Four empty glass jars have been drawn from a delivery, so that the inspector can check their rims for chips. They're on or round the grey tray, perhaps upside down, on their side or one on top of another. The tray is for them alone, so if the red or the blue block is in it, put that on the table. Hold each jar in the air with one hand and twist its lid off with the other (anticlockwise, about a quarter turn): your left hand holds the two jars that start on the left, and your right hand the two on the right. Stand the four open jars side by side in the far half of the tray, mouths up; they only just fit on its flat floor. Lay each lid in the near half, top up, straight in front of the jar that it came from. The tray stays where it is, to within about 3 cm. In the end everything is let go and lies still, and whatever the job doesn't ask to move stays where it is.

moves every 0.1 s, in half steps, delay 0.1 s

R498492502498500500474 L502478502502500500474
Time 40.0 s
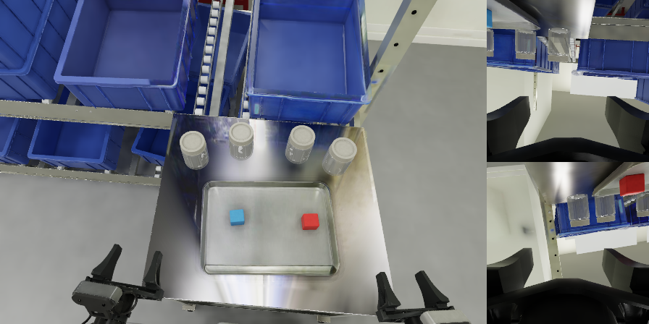C561 R584675277491522597401488494086 L440669287515516598401507514086

R496484504496498500474 L505454506504502498474
R495494508486496499486 L509480509490504499486
R491500513478496498500 L511508513476504500500
R486494523472494498500 L520518518464506499500
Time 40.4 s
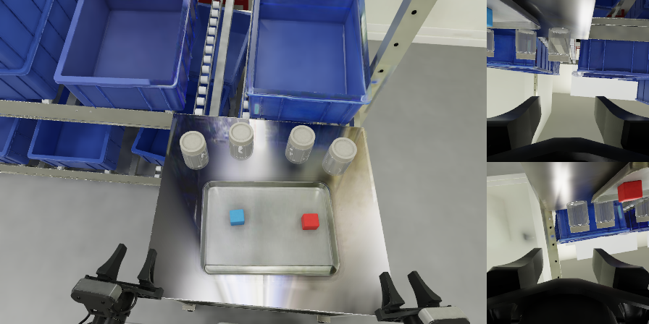C561 R583678277490530595401487494061 L441669288516522596401507515061

R483488530468492497500 L524508526460506498500
R477484540464492497500 L533492535459506496500
R472484545462492499500 L540488541459506494500
R464484551462494499500 L548490544457504494500
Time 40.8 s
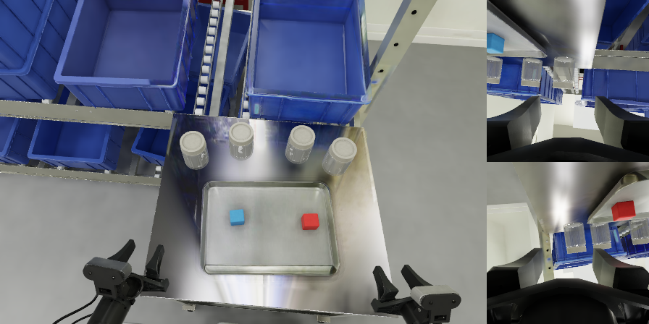C561 R581679280487548587401488492061 L444673291519542589402509516061

R461486554462496499500 L552492546457502496500
R457486556462498497500 L559496549458498500500
R457488558461500495500 L563498551460496504500
R453492558463502493500 L567500550460492506500
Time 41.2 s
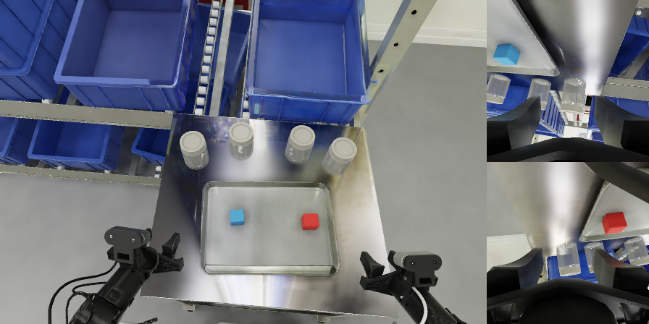C561 R574679288485567572401485493061 L453674297521563574402515515061

R451494557463502491500 L570500548460490506500
R467492541475504494500 L549498534472492504500
R467492537477504492500 L549500528474490506500
R461496538473504492500 L556502525472486506500
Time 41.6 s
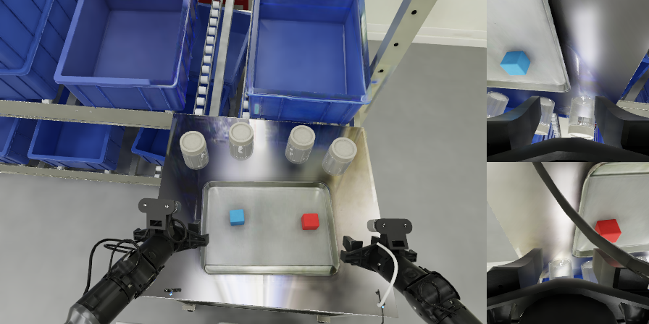C561 R566680297488582556401488496061 L465677305517579559401514509061

R467494531477506494500 L550500520474486504500
R467494531477506492500 L554500519474486506500
R463496531475506490500 L558502519471484509500
R470492527477504492500 L549498514477486508500
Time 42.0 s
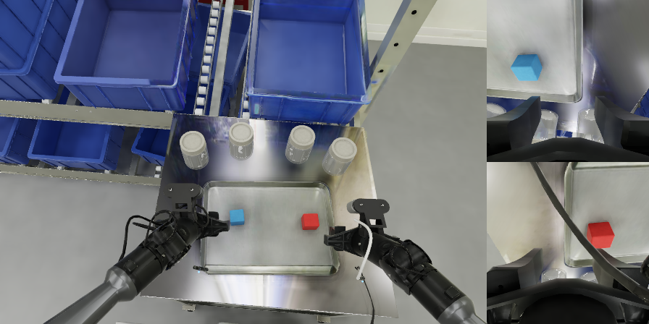C561 R559683302491589545400491498061 L474680310512587548401512502061

R472492523479504492500 L545498510477486510500
R476492518479504492500 L541498506477486510500
R477492516481504492500 L541494506477486510500
R489486507487502493500 L524488500485488507500
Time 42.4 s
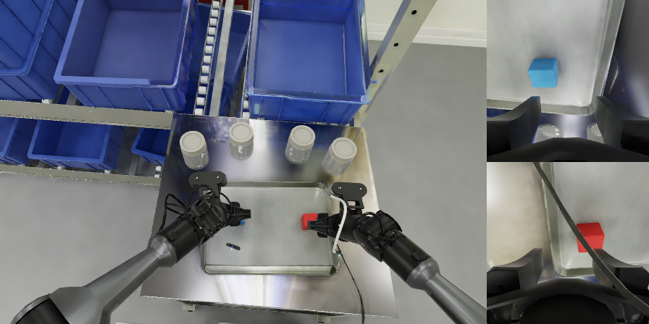C561 R552686308495595532400494501061 L485684314504593535400507495061

R494482503489502493500 L516484495486490505500
R496480500489502493500 L511482493488490505500
R496478500491502493500 L511480491488492505500
R498478498492502495500 L509476489488492505500
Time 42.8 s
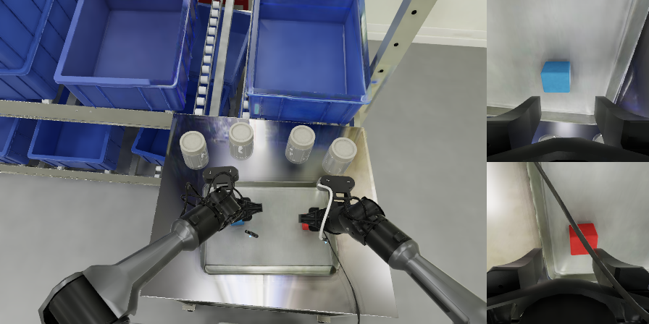C561 R549688310497596527400497502061 L490687315502595530400504491061

R502476496493502495500 L505474490490494505500
R503472494493502495500 L501470488492494505500
R503472494493502495500 L501470486492494505500
R503472494493502495500 L501470486492494505500
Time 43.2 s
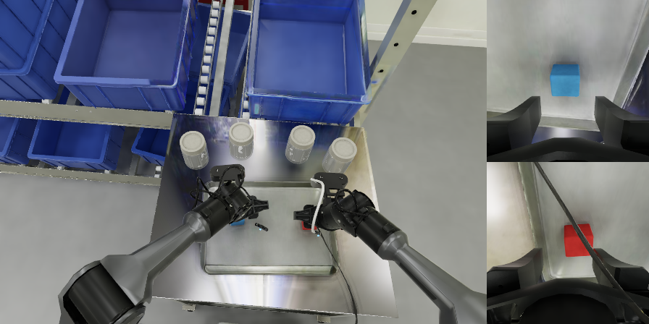C561 R547690312499597522400498502061 L493689316500597525401502489061

R505472493495502494500 L499470486492494505500
R509468491 L493466485494494505500
R511466489 L488462483496496504500
R513464487 L486460481
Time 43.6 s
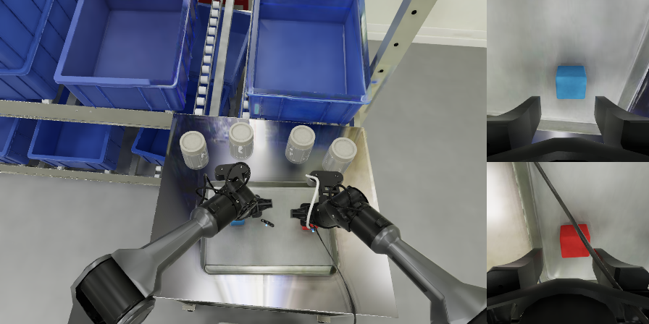C561 R546691312500598521400499502061 L495690317499597523401501489061

R513464487 L486460483
R515464487 L486460483
R515464487 L487462485
R513466489 L491470489
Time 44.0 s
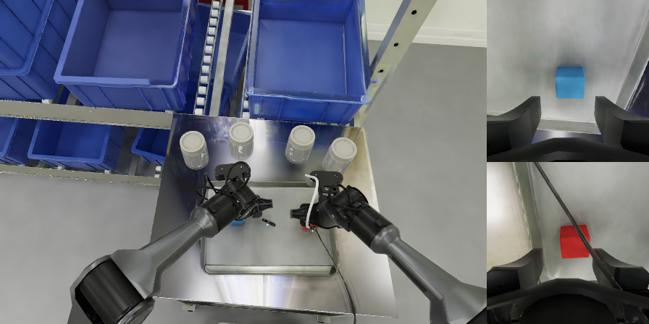C561 R546690312500598519400500503061 L494687316498597522401500488061

R509472493 L493484493
R508484497 L495494494
R506494499
hold
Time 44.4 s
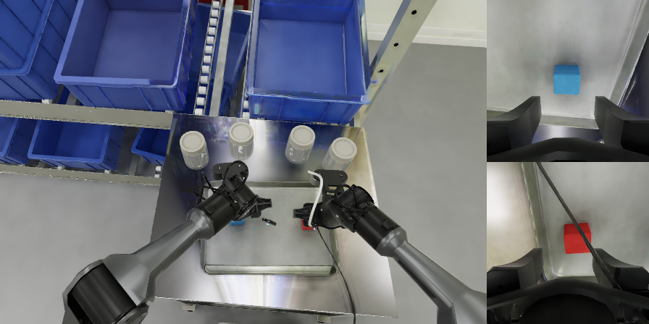C561 R547686311501598520400500503061 L493685315497598522401500487061

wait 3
R492504503 L502510500
R486506505500498502500 L504516500
R475516508 L502534500496500500500
R467530511498496504500 L502550500
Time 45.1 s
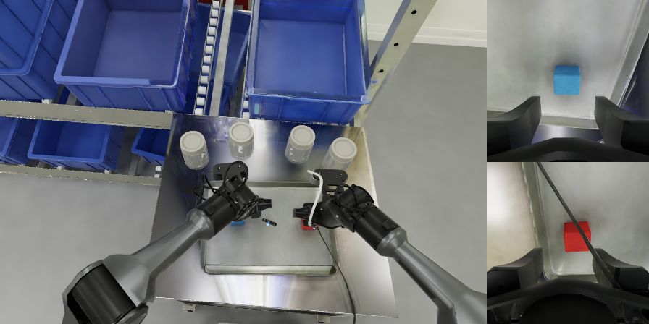C561 R546686311501598521400500503061 L493685314497598522401500487061

R475554510496498502500 L499564508496498500500
R489570511 L495574514
R497570510 L494570519
R501566510496502500500 L492564519500498502500
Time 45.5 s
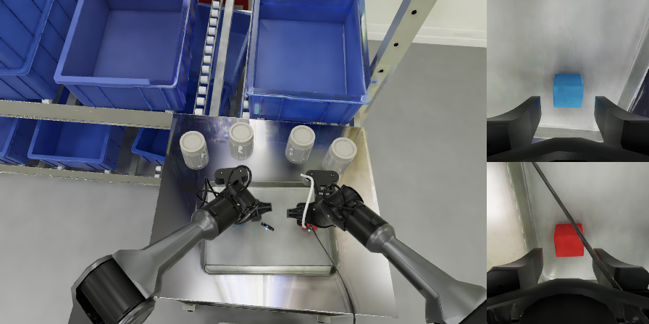C561 R544692313500598520400500501061 L494693315497598520401500487061

R503554510 L493552515
R505546508 L493546513
R505536506500502500460 L493534511500500502460
R504528504500502500460 L491528511500500502460
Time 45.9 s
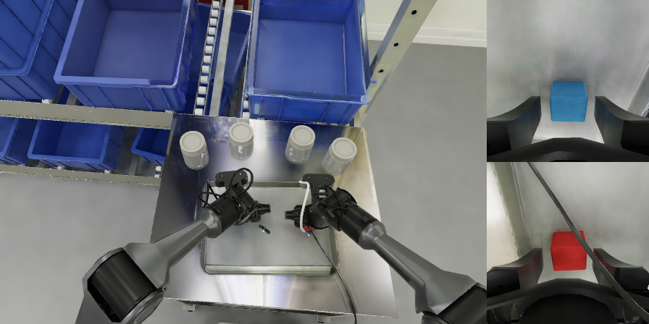C561 R544699314500598520400500501054 L494699316497598520401500486054

R504520502500502500474 L491520509500500502475
R504518500498502498484 L493518507500500502485
R504518500498502498484 L492518505500500502485
R504518500498502498484 L490518505500500502485
